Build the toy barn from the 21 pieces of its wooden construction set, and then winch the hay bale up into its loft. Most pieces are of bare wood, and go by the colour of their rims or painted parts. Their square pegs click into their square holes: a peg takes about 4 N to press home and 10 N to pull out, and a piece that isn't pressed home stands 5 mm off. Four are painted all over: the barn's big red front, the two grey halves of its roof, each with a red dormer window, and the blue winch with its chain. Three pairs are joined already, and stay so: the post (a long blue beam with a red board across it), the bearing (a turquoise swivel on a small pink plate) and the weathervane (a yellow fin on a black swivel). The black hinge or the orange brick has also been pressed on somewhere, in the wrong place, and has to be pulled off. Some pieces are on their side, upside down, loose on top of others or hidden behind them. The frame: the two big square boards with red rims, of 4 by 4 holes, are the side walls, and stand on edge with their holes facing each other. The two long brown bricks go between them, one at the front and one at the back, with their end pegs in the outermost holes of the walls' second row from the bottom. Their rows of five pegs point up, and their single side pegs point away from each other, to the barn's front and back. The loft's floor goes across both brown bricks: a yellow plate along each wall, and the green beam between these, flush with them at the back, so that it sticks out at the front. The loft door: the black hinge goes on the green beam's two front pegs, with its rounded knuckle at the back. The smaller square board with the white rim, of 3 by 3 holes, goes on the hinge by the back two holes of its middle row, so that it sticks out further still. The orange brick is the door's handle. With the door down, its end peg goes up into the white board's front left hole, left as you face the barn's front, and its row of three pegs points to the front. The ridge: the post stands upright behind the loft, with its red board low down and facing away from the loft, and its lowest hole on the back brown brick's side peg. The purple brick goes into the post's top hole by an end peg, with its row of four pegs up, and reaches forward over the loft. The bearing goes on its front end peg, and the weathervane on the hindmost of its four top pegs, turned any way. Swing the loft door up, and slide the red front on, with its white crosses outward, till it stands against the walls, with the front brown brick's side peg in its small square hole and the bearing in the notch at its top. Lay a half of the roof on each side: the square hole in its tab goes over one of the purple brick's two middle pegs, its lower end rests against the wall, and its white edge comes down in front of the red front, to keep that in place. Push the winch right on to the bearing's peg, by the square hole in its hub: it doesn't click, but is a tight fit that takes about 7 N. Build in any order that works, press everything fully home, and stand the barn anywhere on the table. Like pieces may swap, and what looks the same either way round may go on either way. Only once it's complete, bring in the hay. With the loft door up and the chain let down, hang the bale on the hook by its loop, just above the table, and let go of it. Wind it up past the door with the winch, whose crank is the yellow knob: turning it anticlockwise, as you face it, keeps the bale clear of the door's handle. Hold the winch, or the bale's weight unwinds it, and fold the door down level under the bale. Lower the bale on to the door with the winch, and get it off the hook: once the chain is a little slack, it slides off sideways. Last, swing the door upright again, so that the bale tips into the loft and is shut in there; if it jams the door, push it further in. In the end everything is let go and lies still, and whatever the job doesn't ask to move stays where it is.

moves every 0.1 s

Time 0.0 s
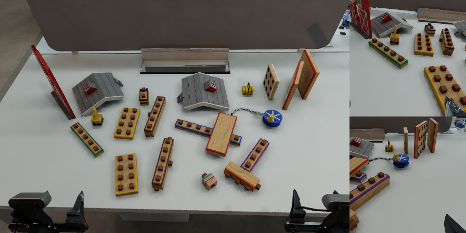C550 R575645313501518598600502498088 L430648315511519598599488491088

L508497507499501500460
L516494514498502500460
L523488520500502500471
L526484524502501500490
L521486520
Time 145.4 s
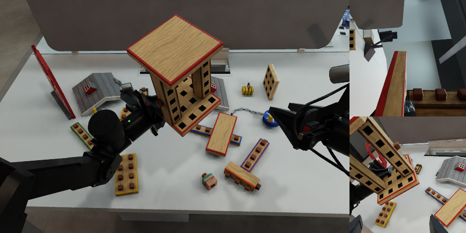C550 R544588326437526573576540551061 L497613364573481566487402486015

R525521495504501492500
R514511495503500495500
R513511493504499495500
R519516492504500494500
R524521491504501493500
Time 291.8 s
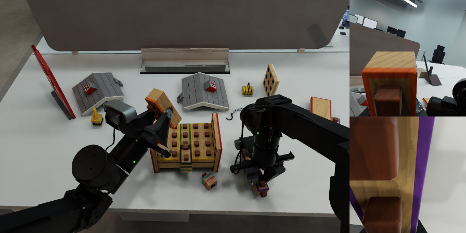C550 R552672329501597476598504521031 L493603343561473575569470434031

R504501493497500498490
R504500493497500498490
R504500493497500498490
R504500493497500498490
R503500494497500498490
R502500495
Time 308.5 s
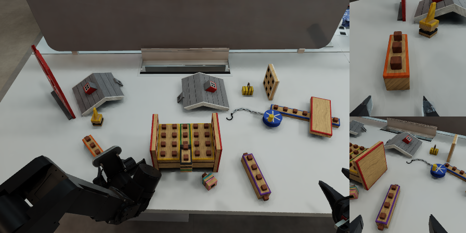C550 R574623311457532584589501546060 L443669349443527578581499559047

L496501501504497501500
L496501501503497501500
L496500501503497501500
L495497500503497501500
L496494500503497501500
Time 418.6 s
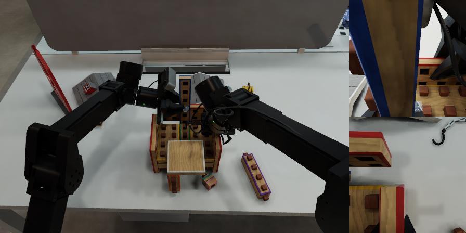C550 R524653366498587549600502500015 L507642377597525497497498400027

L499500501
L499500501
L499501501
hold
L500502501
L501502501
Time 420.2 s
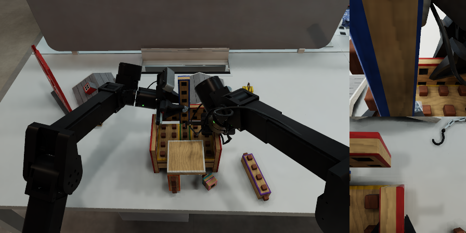C550 R524653366498587549600502500015 L507642377597523497497499400027

L501501498
L501501498
L501501498
L501501498
L501501499
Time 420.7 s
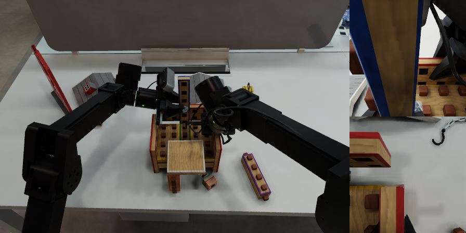C550 R524653366498587549600502500015 L507642376597523497497499400027

hold
hold
hold
R501495507505505501490 L501502493493501500490
R501491512509508501490 L502502489488502500490
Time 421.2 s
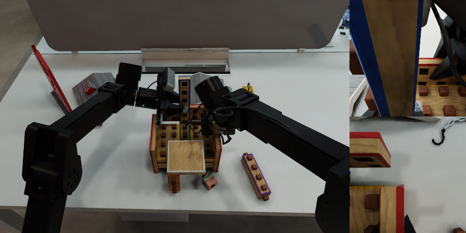C550 R524653366499587550600502500015 L507642376597524498498498400027

R501489516512510502490 L503503485485503499490
R501489515511509503490 L503502486487504499490
R502486518512509503490 L503502485486504498490
R502484520513510503490 L504502483485505497490
R503483522514511503490 L504502481483505497490
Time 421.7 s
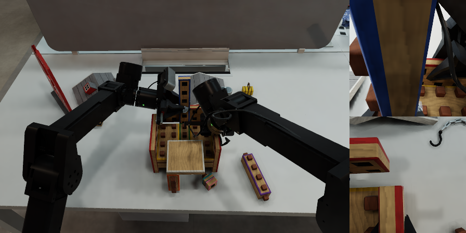C550 R524653366501585552600502496016 L507642376597525497499494400027

R503481524516512504490 L504502479481505497490
R504479526517513504490 L505503477479506496490
R504477528518513504490 L506503475478506496490
R505477528517512504490 L506503475479507496490
R505477527517511504490 L506503475480507496490
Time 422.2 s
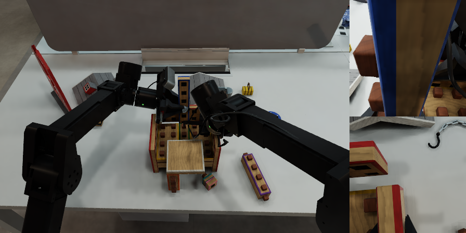C550 R524653367502583555600502492017 L506642376597526497500490401028

R505477527516511504490 L506503475481507496490
R505477526515510503490 L507503475482507496490
R505477526515510503490 L507503476482507496490
R505477525515510503490 L507503476482507496490
R505477525515510503490 L507503475482507496490
R505478525515510503490 L507503475482507496490
R505477525515510503490 L507503475482507496490
R505477525515510503490 L507503475482507496490
R505477525515510503490 L507503475483508496490
R505482520511506502490 L506502482491506496490
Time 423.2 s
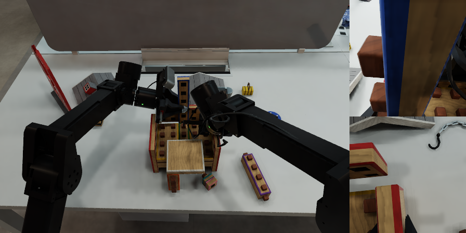C550 R524653367502583555600503492017 L506642376597526497500489401028

R504487514506503501490 L505501489499505497490
R503490509503500501490 L504500494505504497490
R503493505500498500490 L504500498509503498490
R503495502499497499490 L503500501511502499490
R503495502 L503500501509502499490
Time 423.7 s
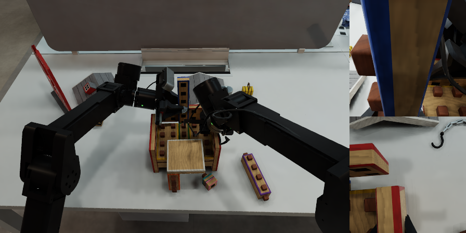C550 R523653367499585553600505495017 L506642376597525498499495400027

R502497500499497498490 L503500501507502499490
R502498497498496498490 L503500501506501499490
R502500495496496497490 L503499500505501499490
R502502493495496497490 L503500500505501500490
R502503491495496497490 L503500501504501500490
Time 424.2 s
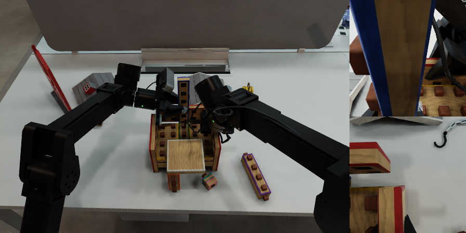C550 R523653367497586550600504499016 L506642376597525498499498400027

R501503491496497498490 L503500501503501500490
R501503492497497498490 L502500501
R502503492497498498490
R502502493497498498490
R502502493497498498490
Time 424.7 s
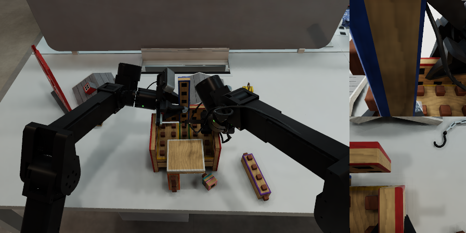C550 R524653367497587550600503500016 L506642376597525498498499400027

R502502493497498498490
R501503493497499498490
R501502493497499498490
R502502495
R501502496
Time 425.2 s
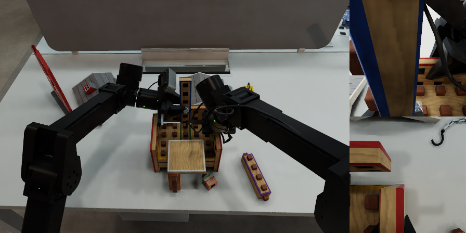C550 R525653366498587549600502500015 L507642375597525497497500400027

R500502497 L498500502
R500502497 L497500502
R500502498 L497500502
R500502498 L497500502
R500502498 L497500502
R500502498 L498500501
R499501498
R499501498
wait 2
R499501499500500501540 L500500500500500500534
R498502498499500501540 L500500501500500500534
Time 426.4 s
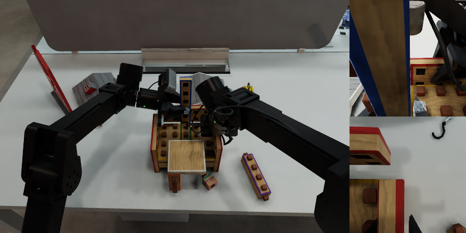C550 R526654364500589545600500500033 L508642376597524497497501400042

R499492498501501501538 L489497500499500500527
R492482498502500505518 L478494499498499501507
R488477495503498506505 L467489499498498501500
R490474495504498506500 L464484498498497501500
R497476500505500503500 L470487496497498500500
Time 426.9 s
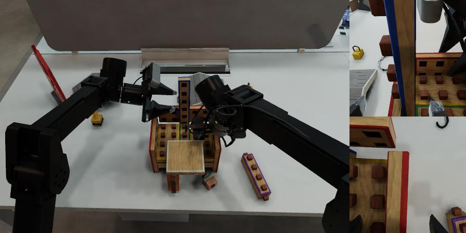C550 R523650359496591542600503504061 L496636377597524501500502400059

R507477500507502501500 L472487494497496501500
R510475498508502502500 L471485492497494501500
R511472498509501502500 L470481493497494501500
R513476498511500503500 L468480493498492501500
R516481496512500503500 L468483490496492501500
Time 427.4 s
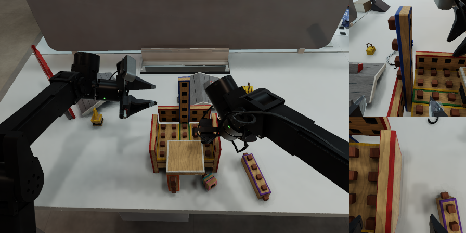C550 R528643351494589546600504505061 L482627374596525509509502400059

R517481497512500504500 L470483490497491501500
R516484498513499504500 L470484488497491502500
R517487497514499503500 L470485487497490502500
R516489497514499503500 L470487487496490502500
R515491497515499503500 L471489485496490501500
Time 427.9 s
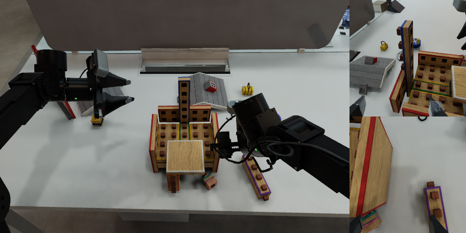C550 R536642342488583555599507510061 L468617368594525522523502403059

R515493497515499503500 L471490482496489501500
R515494497514499503500 L471490482496489501500
R514496498514500503500 L472491481497489501500
R513499498514500503500 L472494478496489501500
R512500498513500502500 L473495478496489501500
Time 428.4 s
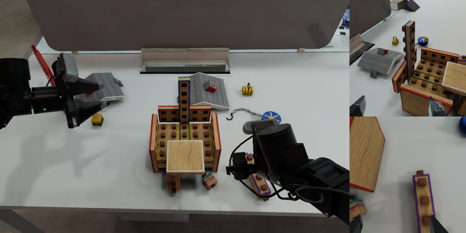C550 R543646334485576563599507515061 L454610357589526537538502407059

R511500498513500502500 L474497476496488501500
R511501498513500502500 L475501473496487501500
R511502498513500502500 L476501473496487500500
R511502498513500502500 L477503473497487500500
R510501498513501502500 L478506472496487500500
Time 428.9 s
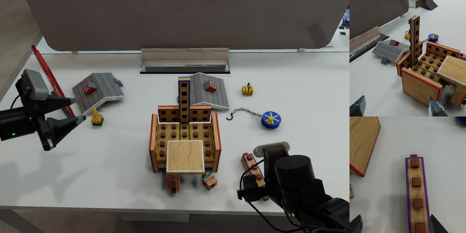C550 R548654327481570569598506520061 L443607344581527553554501416059

R510501498512501502500 L479508472496487500500
R510502498512501501500 L481512471496486500500
R510503497512501501500 L482516470496485499500
R509502497513501501500 L483517471496485499500
R509502499513501502500 L484520473496485499500
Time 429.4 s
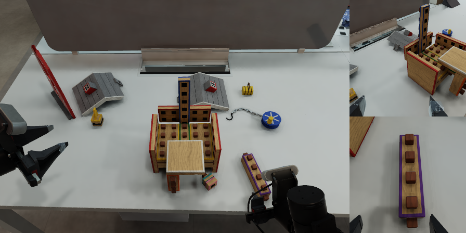C550 R552662319480563575597504523061 L435611328568527569571501429059

R508501501512501502500 L486522476496486499500
R506498503511502501500 L488522480496488499500
R505495505510502501500 L490518485497490499500
R505494507509502501500 L492516489497491499500
R504493508509502501500 L493515492497492499500
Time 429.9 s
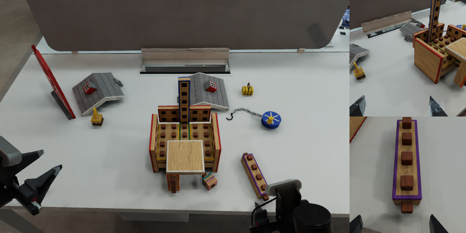C550 R554668316479559578597503525061 L432618320557527578581501441059

R504492508509502502500 L493514494497493499500
R504491508508503502500 L494513496496494498500
R503491508508503501500 L495511496496495498500
R503490508507503501500 L495511496497495499500
R504490508507503501500 L495511496497495499500
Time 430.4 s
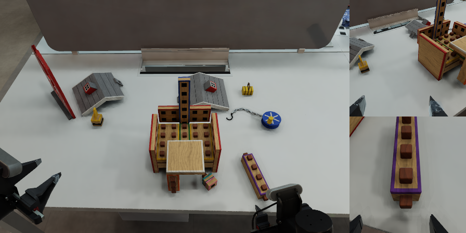C550 R554670315478557579597503525061 L431621317552527581584501446059

R504491508507503501500 L495512497497495498500
R504490509507503501500 L495510498497496498500
R504488510507503501500 L496507500497497499500
R503487510507503501500 L497505501497498499500
R503488509507503501500 L497505501497498499500
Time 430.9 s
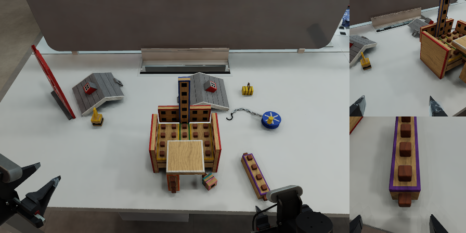C550 R555670315478556580597502525061 L430623316550527582585501448059

R503488509506503501500 L497505501497498499500
R503488510506503501500 L497505501497498499500
R502490507505502501500 L498504500497499499500
R501493505503502501500 L499503500
R501496503
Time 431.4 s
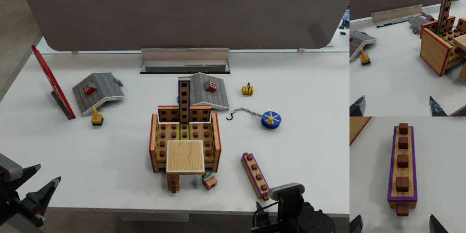C550 R555668317479552582597502524061 L429624316549529582586498449059

R501498502
hold
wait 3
R499504509
R498508517501500500500
R496506519
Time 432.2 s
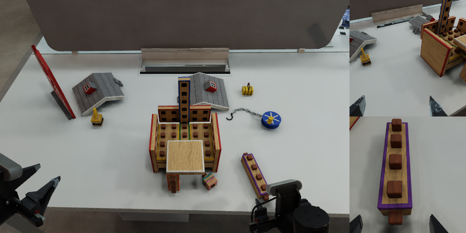C550 R555671321481554582598501522061 L429624316549529582586498449059

R495499513504499501500
R496499510503499501500
R498502509
R498503509
R497502508
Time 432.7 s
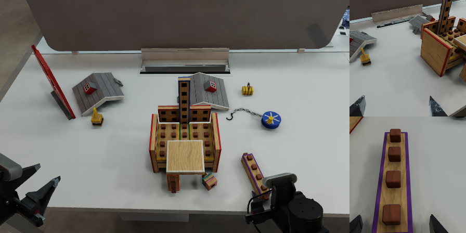C550 R555672326481552583598501522061 L429624316549529582586498449059

R497502507
R498503506
R498504506
R498502504
R498500502
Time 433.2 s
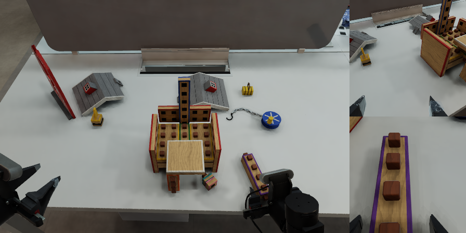C550 R554673329481551584598501522061 L429624316549529582586498449059

hold
R499501499
R499501498
R499501498
R500501498
hold
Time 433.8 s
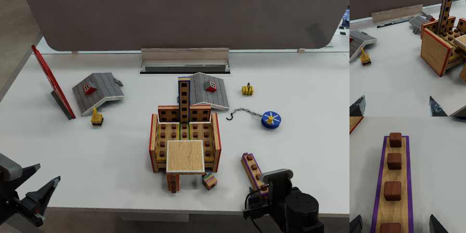C550 R554673329480551584597502523061 L429624316549529582586498449059

hold
hold
R500501500501500500460
R500501500501500500460
R500500500500500500460
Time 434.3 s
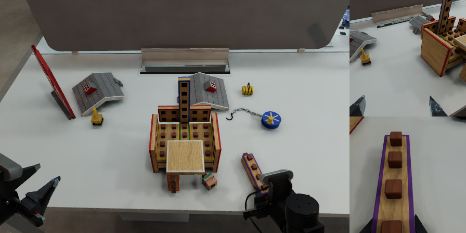C550 R554673329480551584597501523031 L429624316549529582586498449059

R500500500500500500470
R500500500500500500470
R500500501500500500470
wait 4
R498490500
R495480500498500501490
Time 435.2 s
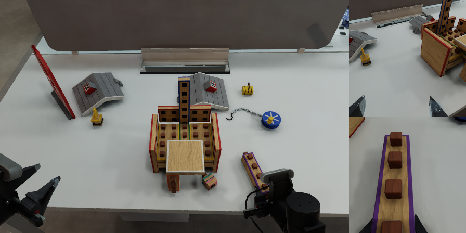C550 R553670329479550584597502523031 L429624316549529582586498449059

R495467503
R496462505496501500490
R495457505496502499490
R494455504495503499490
R488456506494505500490
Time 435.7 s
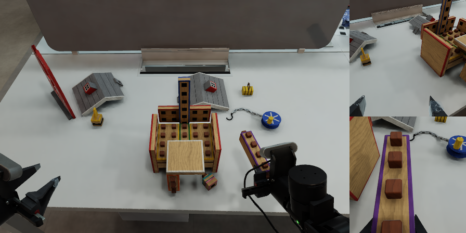C550 R549647333479552583597503523031 L429624316549529582586498449059

R483457508494506500490
R473465511494508500490
R467471514494509500490
R467479511496509499490
R472482508498509499490
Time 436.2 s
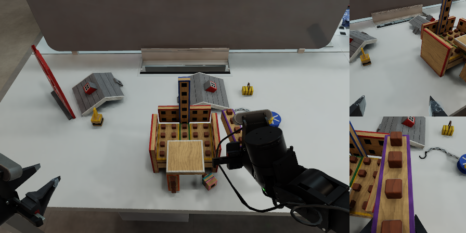C550 R532632340486558580599504515031 L429624316549529582586498449059

R476484507499508499490
R475483505501507499490
R472482502502507499490
R472483501502507499490
R474483500503507499490
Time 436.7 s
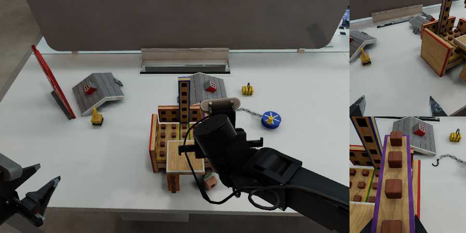C550 R516625342492557582600503508031 L429624316549529582586498449059

R477485499503506499490
R481487498503506499490
R486488499503505499490
R495492500502504499490
R497492502502504499490
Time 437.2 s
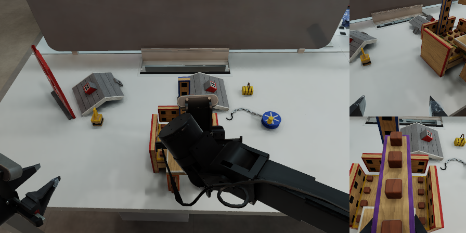C550 R507621341495555583600502504031 L429624316549529582586498449059

R496492504503504499490
R495493504503503499490
R496493504502503499490
R497492504502503500490
R498493503503503500490
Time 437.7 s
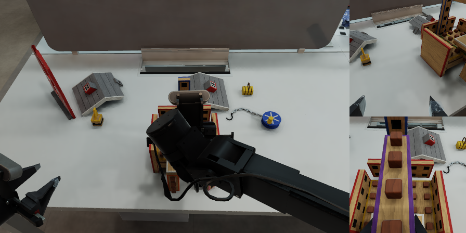C550 R503620343496554584600502503031 L429624316549529582586498449059

R498493503503503499490
R498493503503503499490
R501493502502503499490
R504495501502503499490
R504496500502503499490
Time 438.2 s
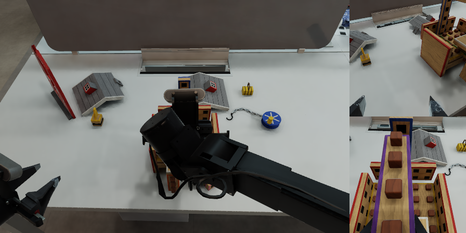C550 R501619344497553585600502502031 L429624316549529582586498449059

R504496500
R504496500
R504496500
R503496500
R502497500
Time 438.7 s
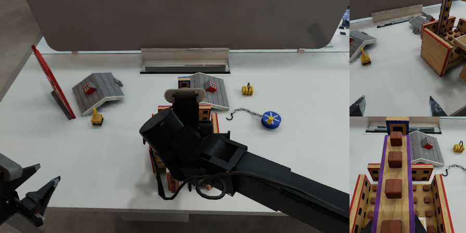C550 R502618344499552585600501500031 L429624316549529582586498449059

R501498500
hold
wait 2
L504488503500502496500
L507476507499504493500
L511462510499507489500
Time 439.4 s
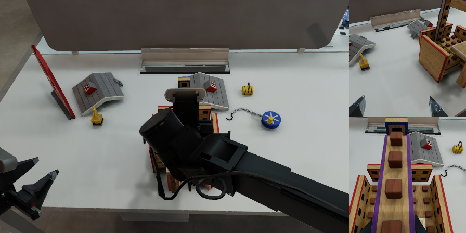C550 R502618344500552585600501500031 L430618318552527581585494447059

L514455512498510485500
L516452513496511483500
L517452513495512482500
L518453512494513482500
L518454511493514483500
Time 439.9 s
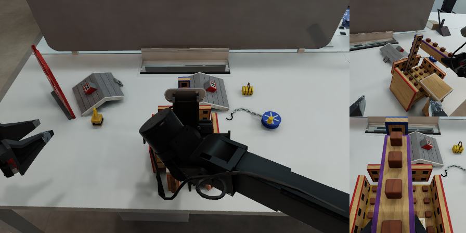C550 R502618344500552585600501500031 L437594325571515568570471434059

L517457511492514484500
L517459511491514484500
L515465520491514486500
L514468528492514487500
L509482534496511491500
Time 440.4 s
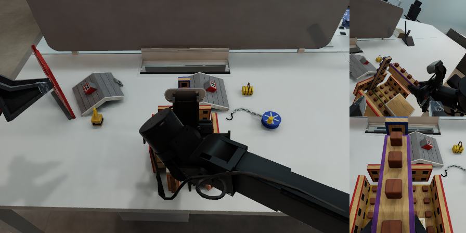C550 R502618344500552585600501500031 L444576336586505550546450427059

L505492534499508494500
L503497534501506496500
L504500534502505497500
L505503534503505498500
L505505533503505498500
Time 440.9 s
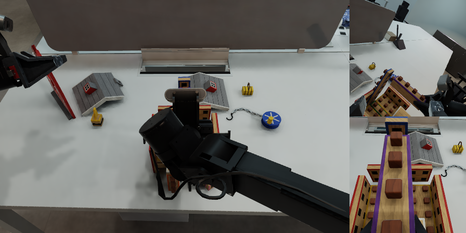C550 R502618344500552585600501500031 L445577354591500542535447423059

L507507532502505498500
L510509532503505498500
L511510530503505498500
L511512529503505498500
L513514527503505498500
